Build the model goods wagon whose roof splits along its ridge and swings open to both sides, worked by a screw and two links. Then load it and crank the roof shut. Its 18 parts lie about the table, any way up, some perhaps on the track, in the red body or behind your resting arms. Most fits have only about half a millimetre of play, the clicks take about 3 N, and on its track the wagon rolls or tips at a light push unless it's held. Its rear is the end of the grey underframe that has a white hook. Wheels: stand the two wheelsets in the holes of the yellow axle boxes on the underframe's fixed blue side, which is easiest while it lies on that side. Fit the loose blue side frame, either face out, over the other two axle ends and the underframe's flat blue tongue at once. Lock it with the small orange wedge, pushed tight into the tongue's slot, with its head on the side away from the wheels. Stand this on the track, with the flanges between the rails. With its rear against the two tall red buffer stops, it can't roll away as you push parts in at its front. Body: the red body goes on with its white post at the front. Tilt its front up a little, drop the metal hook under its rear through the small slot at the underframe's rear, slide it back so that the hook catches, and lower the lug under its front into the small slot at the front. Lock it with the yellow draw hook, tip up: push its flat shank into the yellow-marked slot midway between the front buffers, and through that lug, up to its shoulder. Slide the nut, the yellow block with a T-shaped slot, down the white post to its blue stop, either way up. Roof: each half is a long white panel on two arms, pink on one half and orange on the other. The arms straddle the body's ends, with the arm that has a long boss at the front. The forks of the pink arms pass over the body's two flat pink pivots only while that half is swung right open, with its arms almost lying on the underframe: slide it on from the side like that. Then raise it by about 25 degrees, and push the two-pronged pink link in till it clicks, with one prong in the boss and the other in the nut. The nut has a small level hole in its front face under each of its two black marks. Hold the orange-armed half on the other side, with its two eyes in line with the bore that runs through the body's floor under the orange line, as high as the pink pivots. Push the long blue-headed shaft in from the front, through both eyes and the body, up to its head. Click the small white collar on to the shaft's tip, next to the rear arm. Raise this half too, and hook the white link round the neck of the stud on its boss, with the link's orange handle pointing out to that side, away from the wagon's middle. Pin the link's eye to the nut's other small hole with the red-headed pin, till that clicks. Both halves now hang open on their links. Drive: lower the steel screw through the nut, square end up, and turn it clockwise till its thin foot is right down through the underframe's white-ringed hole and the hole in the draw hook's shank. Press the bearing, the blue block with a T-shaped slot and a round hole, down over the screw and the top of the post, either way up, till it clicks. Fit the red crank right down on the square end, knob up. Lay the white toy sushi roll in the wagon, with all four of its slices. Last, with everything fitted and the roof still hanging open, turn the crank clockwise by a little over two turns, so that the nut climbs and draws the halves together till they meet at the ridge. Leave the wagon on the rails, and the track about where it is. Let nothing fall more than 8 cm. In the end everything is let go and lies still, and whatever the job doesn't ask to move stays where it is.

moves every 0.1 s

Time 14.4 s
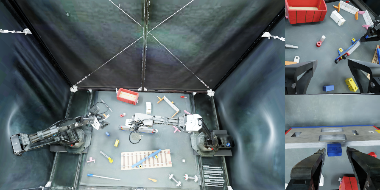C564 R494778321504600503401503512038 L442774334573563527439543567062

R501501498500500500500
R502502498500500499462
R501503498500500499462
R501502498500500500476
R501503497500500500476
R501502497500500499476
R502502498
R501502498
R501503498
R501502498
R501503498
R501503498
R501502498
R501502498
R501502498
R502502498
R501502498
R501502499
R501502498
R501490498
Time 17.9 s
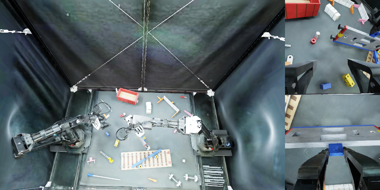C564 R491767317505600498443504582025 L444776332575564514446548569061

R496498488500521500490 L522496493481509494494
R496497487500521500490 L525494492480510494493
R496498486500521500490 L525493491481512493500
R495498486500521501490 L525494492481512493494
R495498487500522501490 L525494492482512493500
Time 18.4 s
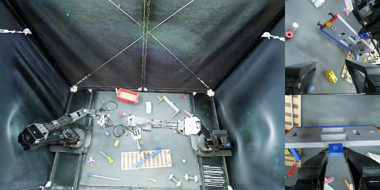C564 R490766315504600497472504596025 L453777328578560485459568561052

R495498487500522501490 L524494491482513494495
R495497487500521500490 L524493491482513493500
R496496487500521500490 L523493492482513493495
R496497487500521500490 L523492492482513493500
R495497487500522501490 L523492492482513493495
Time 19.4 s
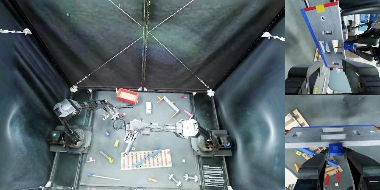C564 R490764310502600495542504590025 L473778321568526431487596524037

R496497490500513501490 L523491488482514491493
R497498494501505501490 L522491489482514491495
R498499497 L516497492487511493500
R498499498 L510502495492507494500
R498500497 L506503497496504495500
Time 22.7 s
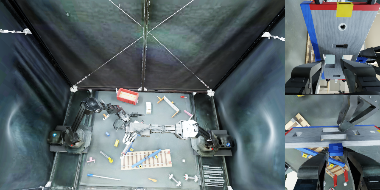C564 R489764308501600495552504585025 L487788310552499415497600497031

L500491496
L500489499500500497500
L500488500500500496500
L500488500500500496500
L500487500500500496500
L500488499500500496500
L500488500500500496500
L499488500500500496500
L499488500501500496500
L500488499500500496500
L500488500500500496500
L499487500500500496500
L500488500501500496500
L499488499500500496500
L499488500500500496500
L499488499500500496500
L498487499500501496500
L498485499500500496500
L498487499500500496500
L499486499501500496500
L498486499500500496500
L499486499500500496500
L499487500500500496500
L500488500500500497500
L499488500500500497500
L500488499501500496500
L499488499501500497500
L499488500500500497500
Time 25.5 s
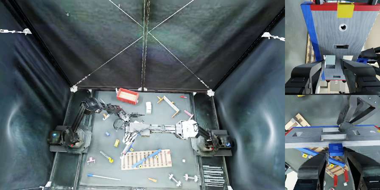C564 R489763308501600495552504585025 L487788310553499415497600497031

L499487499500501496500
L499487499500501496500
L499487500500500496500
L499487500500500496500
L499488499500500497500
L499488500500500497500
L500488499500500496500
L500487499500501496500
L499488500500500497500
L499487499500500496500
L498486498500500496500
L498486499500500496500
L499486499501501496500
L499486499501500496500
L499486499500500496500
L499487500500500496500
L500487500501500496500
L499487500501500496500
L500488500500500496500
L500487500500500496500
L500487500500500496500
L499487499500501496500
L499487500500500496500
L499487500501500496500
L500488500500500496500
L499487500501500496500
L499488499501501496500
L499488500500500496500
L500487500500500496500
L500487499500501496500
L500487500500500496500
L499487500501500496500
L500487499501501496500
L500488500500500496500
L499488500500500497500
L500487500500500496500
L500487500500500496500
L499488499500501497500
L499488500500500497500
L500487500500500496500
L500487500500500496500
L500486496500501496500
L501485493500501496500
L502485490501501496500
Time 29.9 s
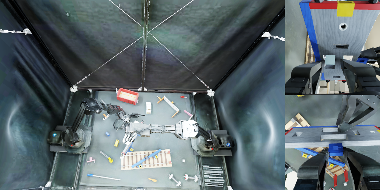C564 R489763308501600495552504585025 L488788310553499415497600497031

L503486490501500496500
L504486490501500496500
L504486490501500496500
R499501502 L504485489501500496500
L503485488500501496500
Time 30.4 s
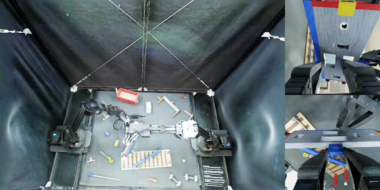C564 R489764307501600495552504586025 L489788308554500416496600497031

L502485489500501496500
R499500503 L501485491500501496500
R499501505 L500485493500501496500
R499501504 L500486495500502496500
R499501505 L500487495500502496469
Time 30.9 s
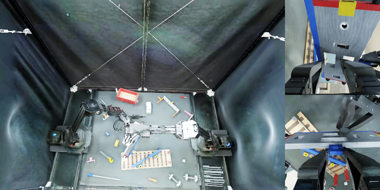C564 R489763307501600495552504586025 L490788307554499416496600497024

R499500505 L500486495500502496469
R500501503 L500486495500501496483
L500486497501501496500
R501501496 L500486498500501496500
R501502497 L500486497500501496500
R501501496 L500486498500501496500
R501501496 L501486498500500496500
R501501496 L500486498500500496500
R501501496 L500486498500501496500
R501501497 L500486498500501496500
R501501496 L500486498500501496500
R501502496 L500486498500501496500
R501501497 L501486498500500496500
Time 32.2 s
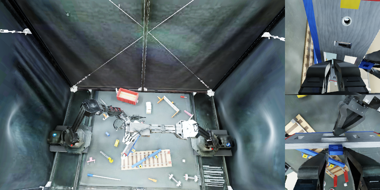C564 R489763309500600496553504585025 L490788306553499415496600497000

R501501496 L500487498500501496500
R501502497 L500488498500500497500
R501504497 L500489498
R501504497 L500489499
R501504496 L500490499
R501504497 L500490498
R501504497 L500490499
R501505497 L500490499
R501504497 L501490498
R501505497 L500490499
R501505498 L500491499
R501504497 L501490499
R501504497 L500490498
R501504497 L500491498
R501504497 L499485502500500497500
R501504498 L498480505501501497500
R501505497 L497478507501501496500
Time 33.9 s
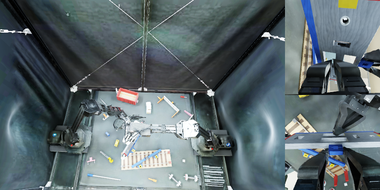C564 R489762308499600495552504585025 L489786306552500414496600498000

R501505498 L497480509501500496514
R500506500500500500490 L497483511500499496505
R500504499 L497490510
R501502500 L497495510500499499523
R501501499501500501490 L497497510500499499529
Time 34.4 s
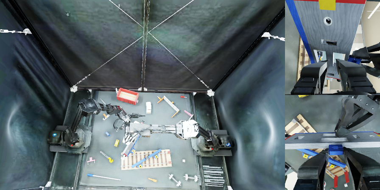C564 R489764308500600496552504585025 L488783308551498414498600497019

L497498511500499499518
R500496499502500505490 L498499509
R501494500503500507490 L499499507
R501492497504500509490 L499499504
R500491497504500509490 L499498503
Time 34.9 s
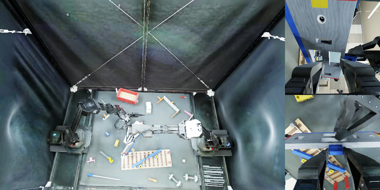C564 R490765309493600500553504585025 L487783309551498414499600497029

R500492495504499509490 L499498503
R500492496504499509490 L499497503
R501492497502500507490 L499498503
R500493497501500504490 L499498503
R500493497 L499498503
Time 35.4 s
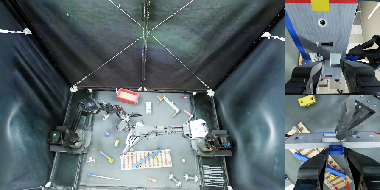C564 R490765308486599503552505585025 L487783309551498414499600497029

R501493497 L499498503
R500493497 L499498503
R500493497 L500498503
R500493497 L499498503
R500494498 L499498503
R500496498 L499498503
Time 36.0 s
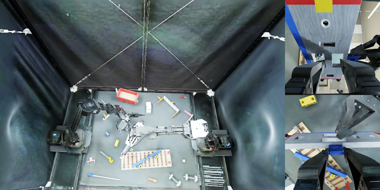C564 R490764308485599503552505585025 L487783309551498414499600497029

R501497499 L499498503
R501497499 L500498503
R500498498 L499498502
R500497499 L500498502
R500498499 L500498501
R500498500
R500498499 L499498501
R500498499 L499498501
R500498500 L499498501
R500498499 L499498501
R500498500 L500498501
L500498501
R500498499 L500498500
R500497500
R499497499 L499498500
R500498499
R499498499
hold
R500498499
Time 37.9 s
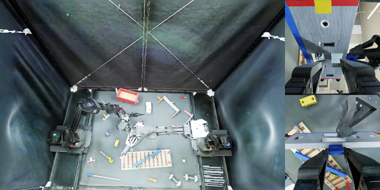C564 R490764308485599503552505585025 L487782310552498415499600497029

R500498499 L501502501
R500498500 L501506501
L502509500500500499500
R499498499 L502511500
R500498499 L502510500
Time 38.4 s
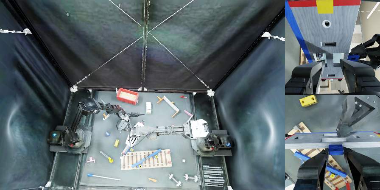C564 R490764308485599503552505585025 L487784310552497415501600498029

L502508501
L502506500
R500498500 L502504500
L502503500
R500498499 L502503500
R500498499 L502504500
L501504500
L501503500
R499499498 L502503500
L502504500
L502504500
L502504500
L502503500
L501504500
L502504500
L501504500
L501504500
L502504500
L501504500
L501504500
L503506499
L504509498500502501500
L503509498
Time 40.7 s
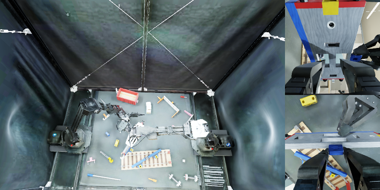C564 R490763307485599503552505585025 L487785310552497415501600497029

L503507499
L500502499
L498499500499500501500
L498498500
hold
hold
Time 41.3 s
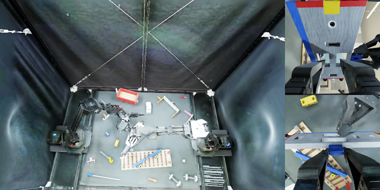C564 R490763307484599503552505585025 L487785310552497414501600497029

hold
L501501500
L502502500
L502502499
L502502500
L502502500
L502502500
L502501500
L501502500
L501502500
L501502500
L502501499
L502501500
L502501500
L501502499
L501502499
L501502499
L501502499
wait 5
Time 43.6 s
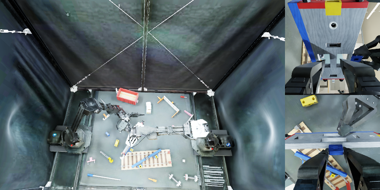C564 R490763307484599503552505585025 L487785310552497415500600497029

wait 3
L503499498501500499500
L505499495
L504499491
L502501489
L502500489
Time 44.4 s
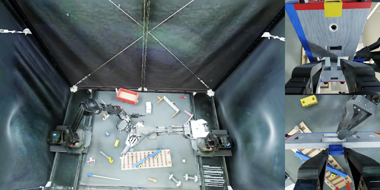C564 R490763307484599503552505585025 L489785308552497415501600497029

L502500490
L502499490
L502498490
L500498493
L499498495
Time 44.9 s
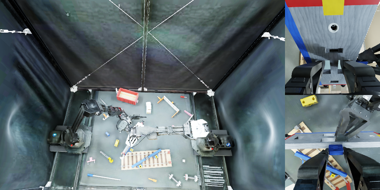C564 R490763307484599503552505585025 L490785305552497415501600498029

L498498497
L498499498
L498499499
L498499498500501501470
L498499499500501501470
L498500499500501501484
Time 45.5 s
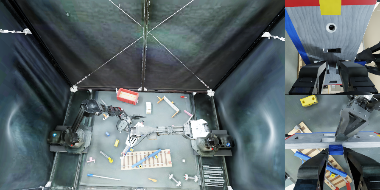C564 R490763307484599503552505585025 L491785305552496415502600497015

L498501499500500501486
L498501499500500501486
L498501498500501501486
L498501498
L498502499
L498502499
L498502499
L498502498
L498501499
L498501499
L498501499
L498501499
L498501499
L498501499
L498501499
L498501498
L498501499
L498501499
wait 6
R501499501500500500514
R501500501500500500514
R500500501500500500512
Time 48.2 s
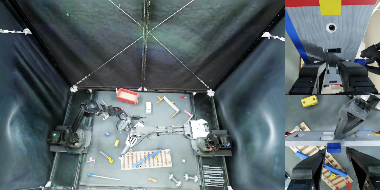C564 R490763307484599503552506585037 L489786305551499414500600498015

L502496501
L503496501
R501503500 L502496501
R501502501 L502497501
R502493500 L502496501
R504485498 L502496501
R513485489499501499500 L502496500
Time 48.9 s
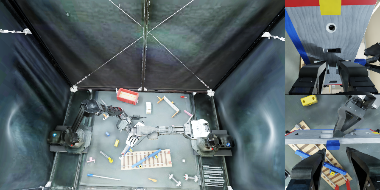C564 R491761307485599503552505585037 L490786305551499414500600498015

R522489481498501497500 L502497501
R529502472497501495500 L502496501
R532513468496501494500 L502497500
R532518470496502494500
R532520471496503494500 L501498501
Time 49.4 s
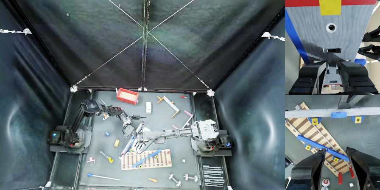C564 R502760297489599499555506583037 L490786305551498414500600498015

R532521471497502494500 L501498500
R532521472497502494500
R532520471497502493500 L501498500
R533521471496502493500
R533521471496502493500
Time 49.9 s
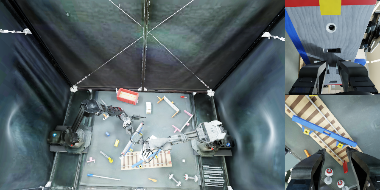C564 R513766287495600495558507581037 L490785305552498414500600497015

R534522471496502493500
R534521471497502493500
R533522472497502493500
R533521472497502493500
R534522472497503493500
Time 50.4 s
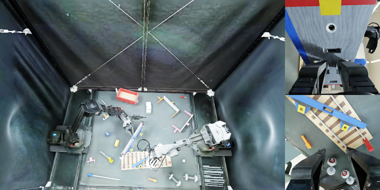C564 R527773274502599490561507579037 L490785305552497414500600497015

R534522473497503493500
R534521472497502493500
R535522472497502493500
R535522473497502493500
R535523474498502492500
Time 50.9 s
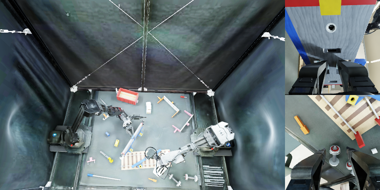C564 R539779262508598484564507576037 L490785305552497414500600497015

R535522474498502492500
R534521476498502493500
R526517484498502494500
R522515487499502495500
R520515489500502495500
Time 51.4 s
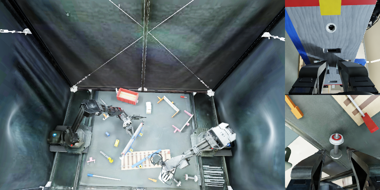C564 R547784254512597480566507574037 L490785305552497414500600497015

R520515489500501495500
R519514490500501495500
R517514493500501495500
R515513495500501495500
R514513496501501495500
